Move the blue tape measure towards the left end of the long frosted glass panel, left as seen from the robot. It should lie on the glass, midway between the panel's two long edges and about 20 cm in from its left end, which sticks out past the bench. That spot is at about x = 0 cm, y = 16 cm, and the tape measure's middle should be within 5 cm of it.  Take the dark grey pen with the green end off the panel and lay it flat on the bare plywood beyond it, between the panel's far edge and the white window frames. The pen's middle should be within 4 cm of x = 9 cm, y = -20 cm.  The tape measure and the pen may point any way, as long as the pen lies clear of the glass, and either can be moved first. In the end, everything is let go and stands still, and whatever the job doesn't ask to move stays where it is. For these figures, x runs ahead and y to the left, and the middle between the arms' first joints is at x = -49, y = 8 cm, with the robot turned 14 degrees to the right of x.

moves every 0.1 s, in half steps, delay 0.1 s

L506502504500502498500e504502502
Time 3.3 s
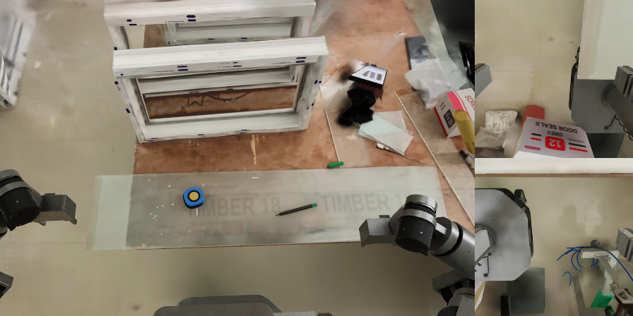C563 R599787331500600499600500504078e646742300 L381783343502600503600498505077e344740299

R498502496 L522512511498508496500e514506509
L547522522498516494500e527508519
L571530535498524490500e541510526
L592534544501530486500e555512532
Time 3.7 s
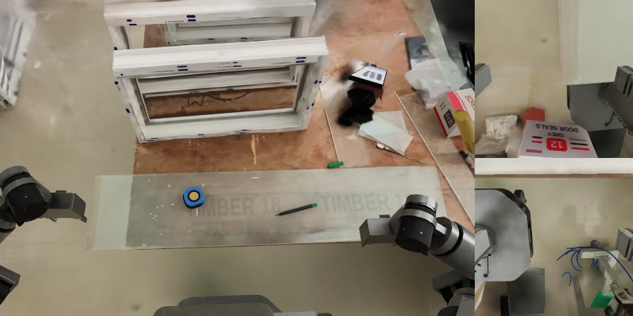C563 R599787331500600499600500504078e646742300 L389786347507600503600493494077e348741302

L610536547503536484500e564512537
L622536549505542486500e576508539
L630534548509546488500e584502540
L638530546511548488500e588498538
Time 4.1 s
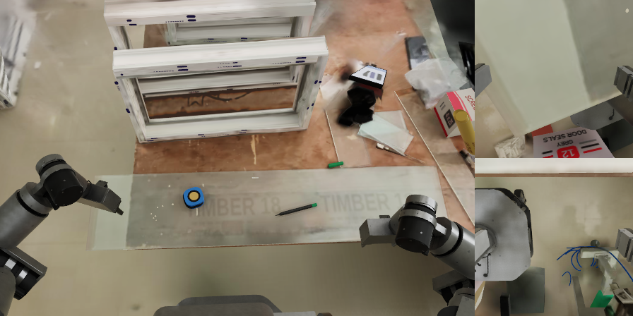C563 R599788331500600499600500504078e646742300 L414793357519598502592483464077e363742310

L642528542512550491500e595492534
L639522536516550493500e595488528
L631518532518548495500e593484522
L621512527520546499500e587478518
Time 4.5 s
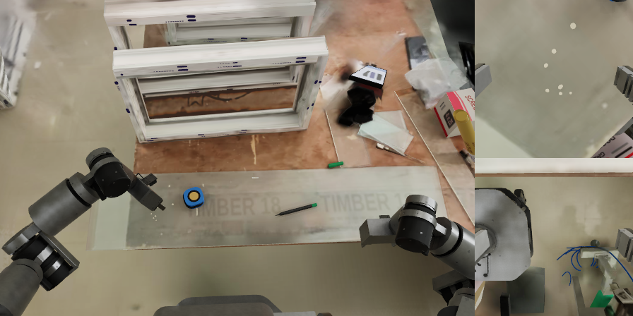C563 R599788331500600499600500504078e646742299 L445797366527596504569484429077e383740317

L609506521520542501500e581476514
L591504518518538501500e570478507
L571502513516530501500e556480504
L550502508512522503500e540484502
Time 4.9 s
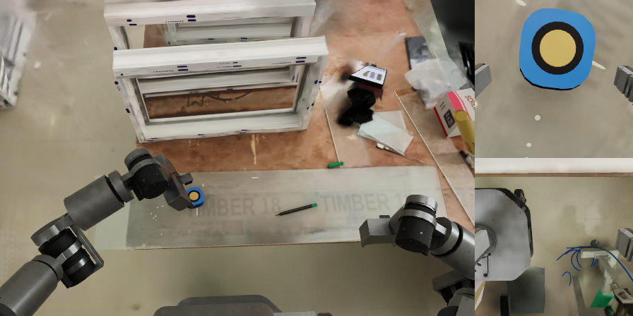C563 R599788331500600499600500504078e646742299 L467798371530595510543496410077e399735319

L528502505506512502500e526492499
L508504502e510498498
L496506500
L494506500
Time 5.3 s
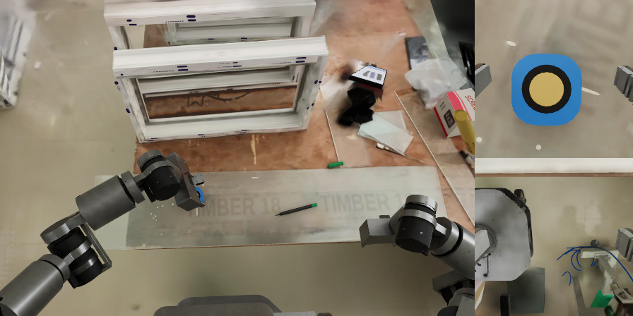C563 R599788331500600499600500504078e646742299 L473797372530595512536500407077e404733319

L494506500
L494506500
L494506500
L498504498
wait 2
L494508502e494504500
L484520501e486512497
L482524501e484514497
L490512500e490506498
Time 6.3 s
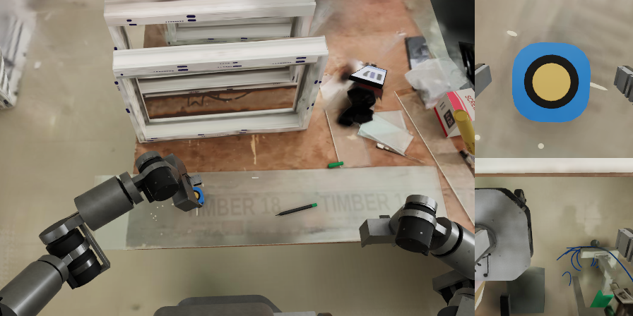C563 R599788331500600499600500504078e646742299 L471800372529595512536500407077e403734319

hold
hold
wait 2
L502510498
L506518498
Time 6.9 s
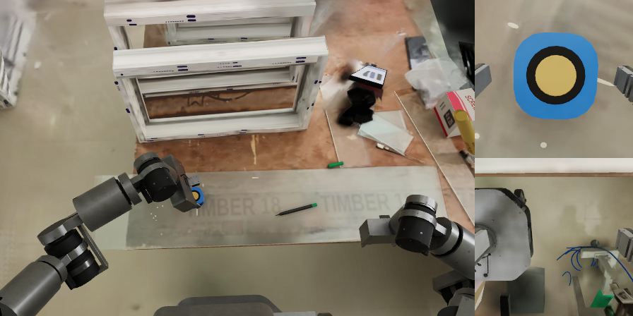C563 R599788331500600499600500504078e646742299 L470802372530595512536500407077e402735319

L504522498
L502524500e513522487
L500524500e513522487
L500524498
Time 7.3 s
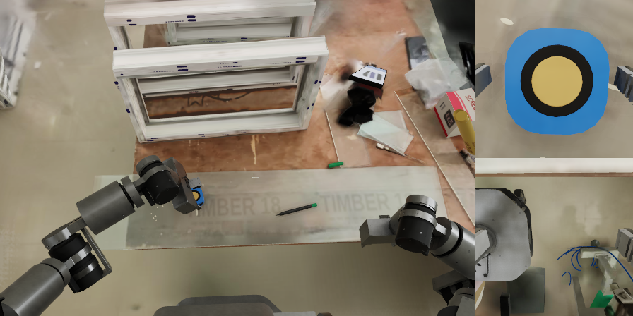C563 R599788331500600499600500504078e646742299 L470806372530595512536501407077e404738318

L500516500
L500510500
L500504500500502500460
L500502500500502500460
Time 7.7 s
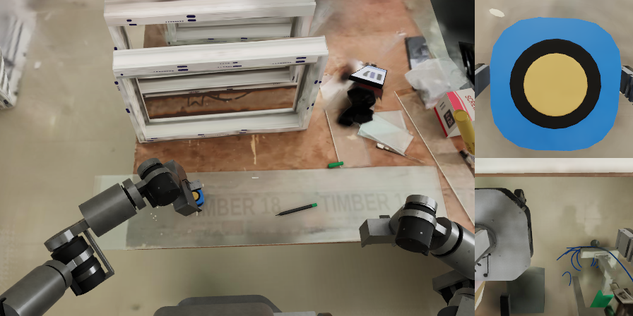C563 R599788331500600499600500504078e646742299 L470809372529595512536500407067e405739316

L500500500500500500460
L500498500500500500460
L500500500500500500460
L500500500500500500460
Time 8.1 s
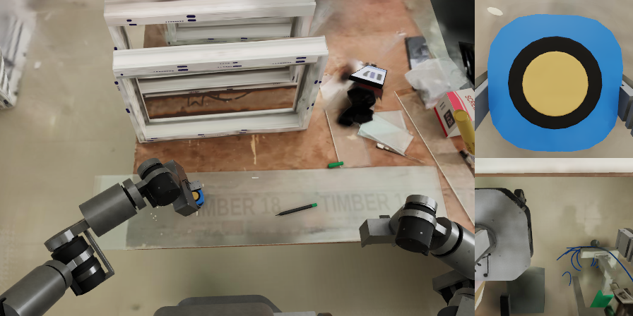C563 R599788331500600499600500504078e646742299 L470810372529595511536500407056e404739317

L496490500
L490482498
L472466493
L454454488e452518496
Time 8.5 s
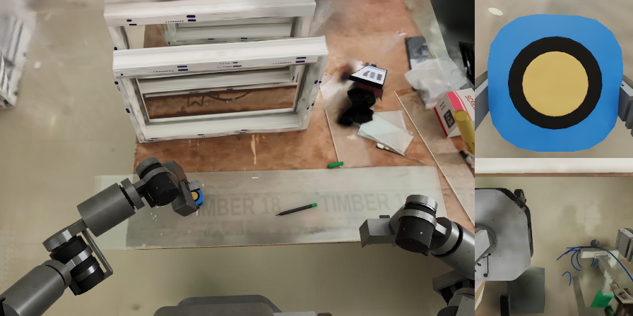C563 R599788331500600499600500504078e646742299 L469807371530595511535500406056e403740317

L452460488e458518494
L460470488
L478484495
L494496500
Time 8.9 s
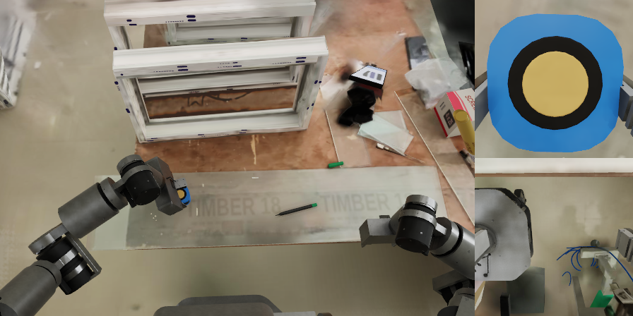C563 R599788331500600499600500504078e646742299 L460799369529595511535500406056e395742316

hold
hold
hold
L480510495e478512493
L433530483e437536477
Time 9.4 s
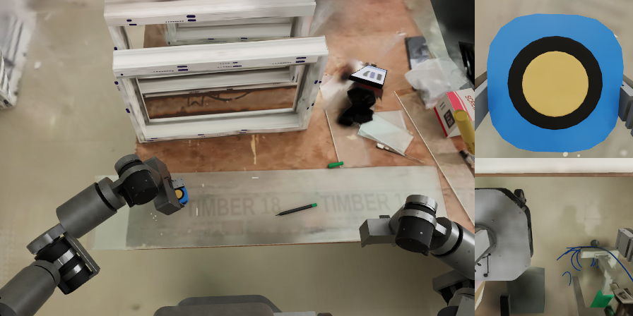C563 R599788331500600499600500504078e646742299 L459799369530595511536500407056e392743315

L395544471e406548462
L413534472e423536467
L459516486e465516482
L492502498
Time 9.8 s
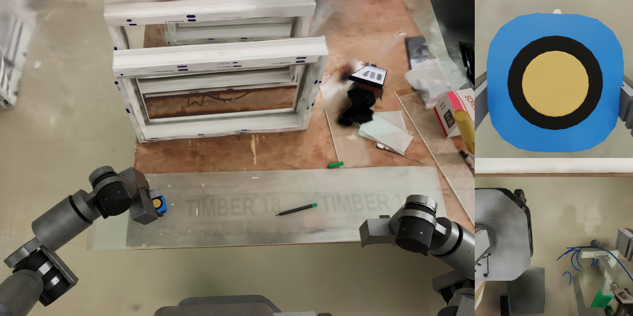C563 R599788331500600499600500504078e646742299 L442806364529595511536500407056e379750310

hold
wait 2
L498504498
L494508496
L494512498
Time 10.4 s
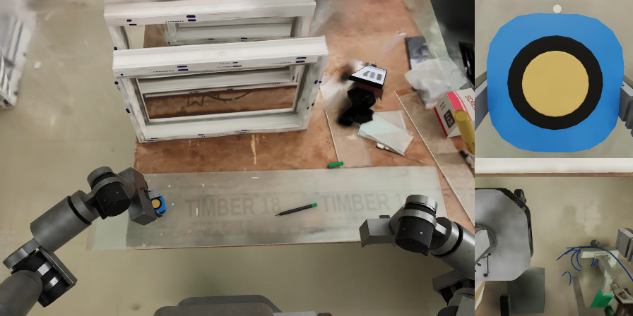C563 R599788331500600499600500504078e646742299 L442806364529595511536500407056e378750310

L496514500
L498512500e506516490
L500512500e509516488
L500508500
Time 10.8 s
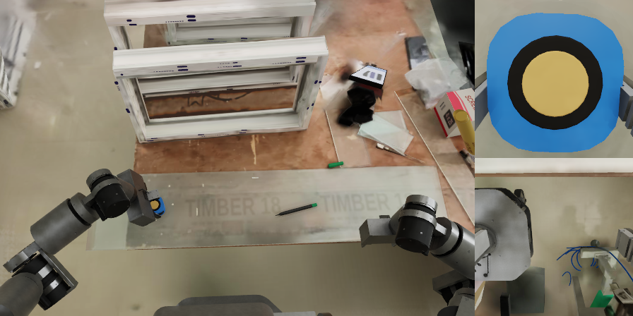C563 R599788331500600499600500504078e646742299 L441809364529595511536500407056e378752308

L500504500
L500502500500498500522
L500500500500498500522
L500500500500500500515
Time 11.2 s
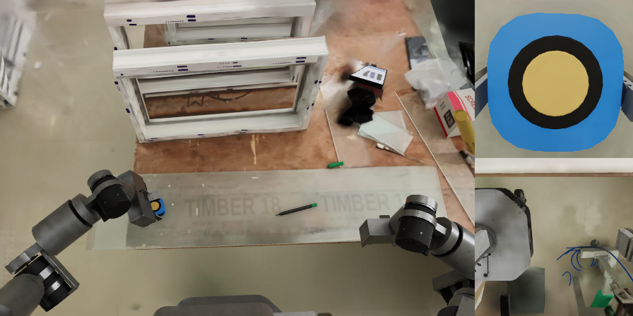C563 R599788331500600499600500504078e646742299 L441810364529595511536500407070e379753308

hold
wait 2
L496486498
L494472498
L490448498
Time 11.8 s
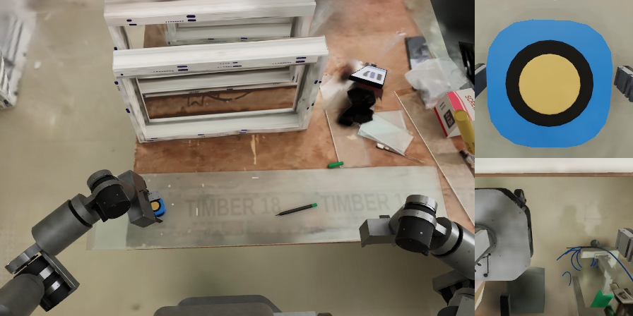C563 R599788331500600499600500504078e646742299 L441808363529595511536500407078e378752308

L484428495
L484430495
L488442495
L494468498
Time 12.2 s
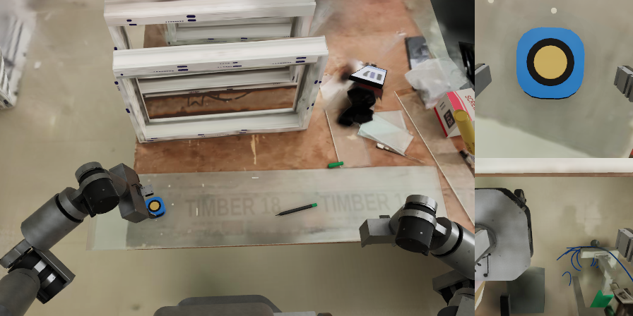C563 R599788331500600499600500504078e646742299 L439794362529595511536500407078e376748311

L498492500
hold
hold
R496500504500502500500e496500504
R487504513500510500500e485502513
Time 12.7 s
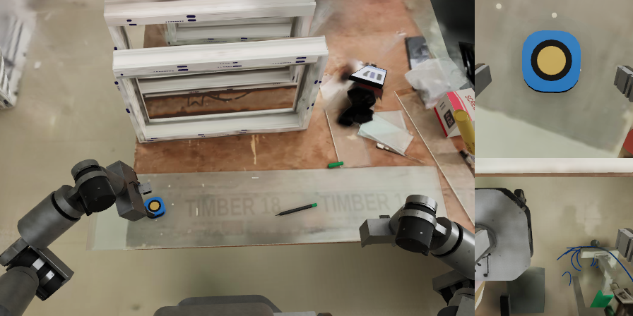C563 R599788331500600499600500504078e645742300 L438791362530595512536500407078e376747311

R475510527498520500500e473506523
R462516538498528500500e459508532
R450518546498536498500e446508540
R440520551498542496500e434506545
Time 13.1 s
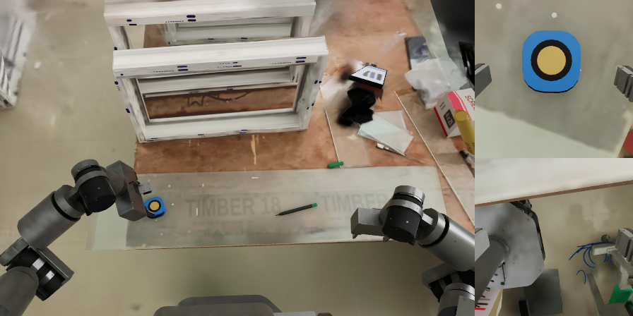C563 R595790336500600498599500490078e641743304 L438791362530595512536500407078e376747311

R434522555498546494500e424504549
R428522555500548492500e414502546
R424518553503550488500e408496544
R426514551505550486500e402490542
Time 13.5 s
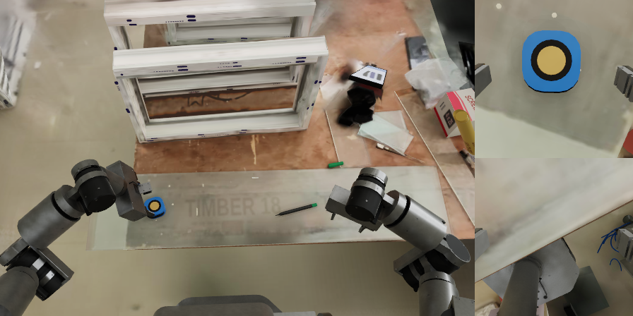C563 R579795349505600497587494450078e622744315 L438791362530595512536500407078e376747311

R426510549509548484500e400486534
R430506545513548483500e401482528
R434500539515546485500e405480520
R440496535517542485500e411478514
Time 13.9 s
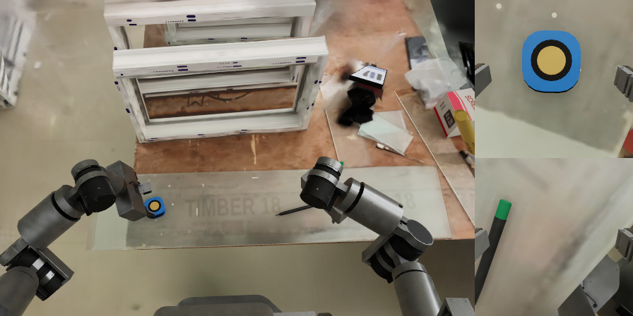C563 R565797359516599500560490421078e602741322 L438791362530595512536500407078e376747311

R451492530517536485500e420478506
R459488526519530487500e430480503
R465486520516524491500e444482500
R475488515512518493500e458486498
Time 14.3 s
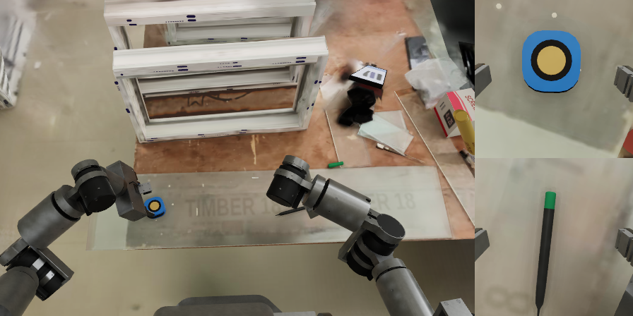C563 R555795365527596507536497407078e586737323 L438791362530595512536500407078e376747311

R486492509508510496500e476492499
R494498502e492498500
hold
hold
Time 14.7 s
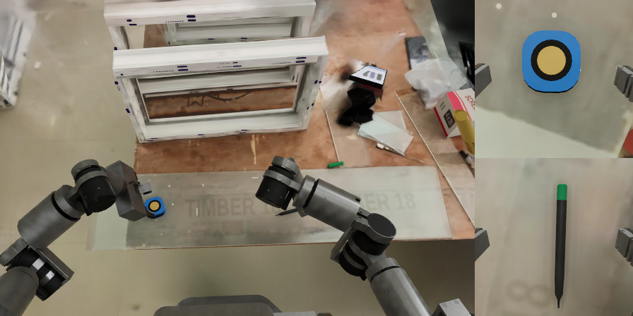C563 R552794366530595510530500405078e581735323 L438791362530595512536500407078e376747311

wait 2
R500508498496500506500e506502500
R499528488483500519500e526514499
R497548476472500539500e552528496
R493552474470500555500e577542489
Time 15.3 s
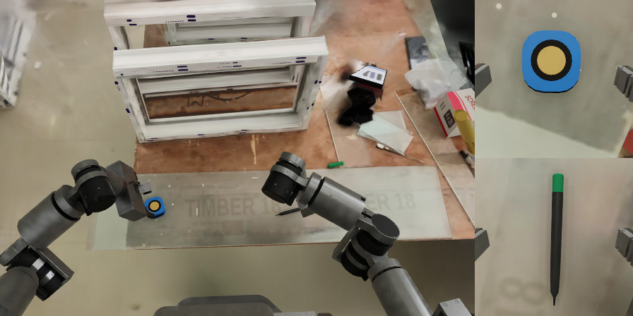C563 R552796365524597505530497405078e583736323 L438791362530595512536500407078e376747311

R497540484475504563500e587544482
R498524496483508567500e589544474
R506506508491510562500e581538472
R509494514498512548500e563528475
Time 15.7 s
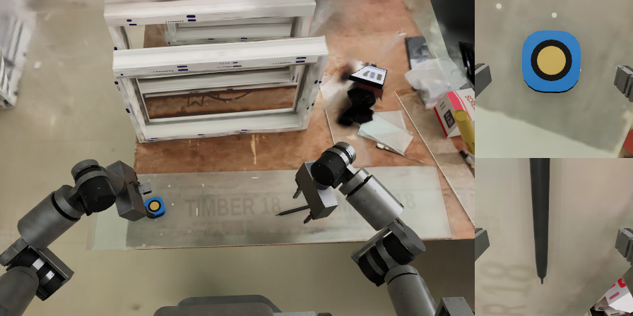C563 R551805362472595486531495405078e602746319 L438791362530595512536500407078e376747311

R509492512501508526500e537516484
R504496506500502510500e512504495
hold
hold
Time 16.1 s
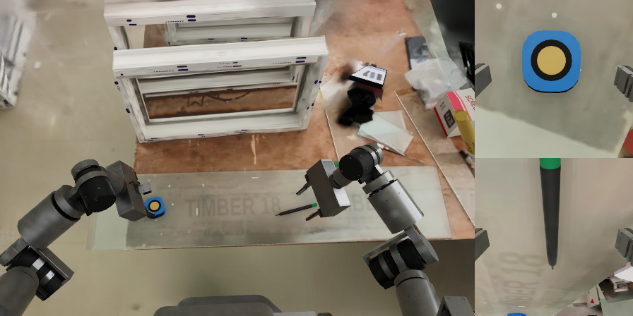C563 R552804364456589487527500404078e610749316 L438791362530595512536500407078e376747311

hold
hold
R502508498500500500473
R502514498502502500473
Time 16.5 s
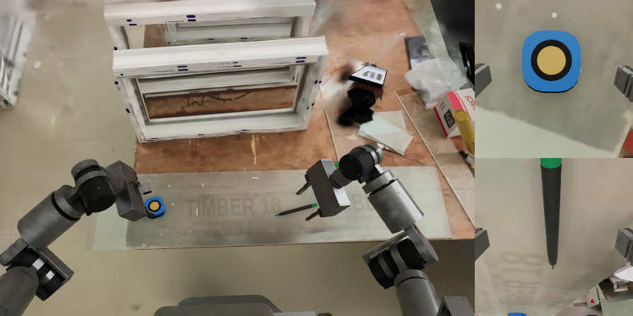C563 R552804364456589487527500404069e610749316 L438791362530595512536500407078e376747311

R500518500500502500475
R500518500500500500481
R500514500500500500493
R500514500
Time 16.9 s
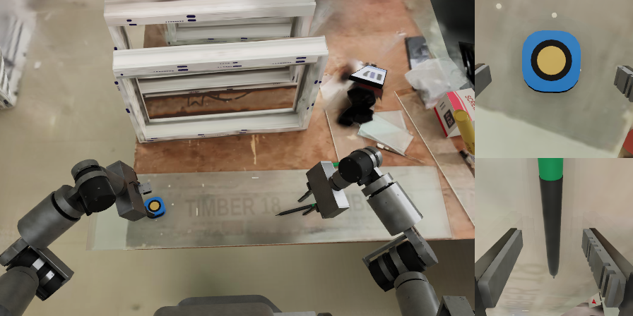C563 R552808364455589488526501404036e610750315 L438791362530595512536500407078e376747311

R500510500
R500506500
R500504500
R500504500
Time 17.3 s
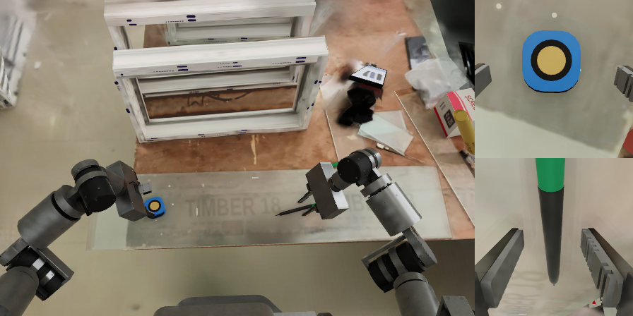C563 R552809364455589488526500404035e609751314 L438791362530595512536500407078e376747311

R500502500500500500465
R500500500500500500465
R500500498500500500486
R500500500500500500491
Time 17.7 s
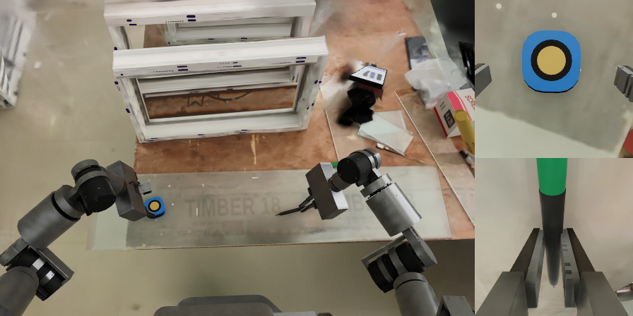C563 R552810364455589488526500404010e609751314 L438791362530595512536500407078e376747311

R500500500500500500491
R500500500500500500491
R498492504
R496484508502502500491
R485470525508506502491
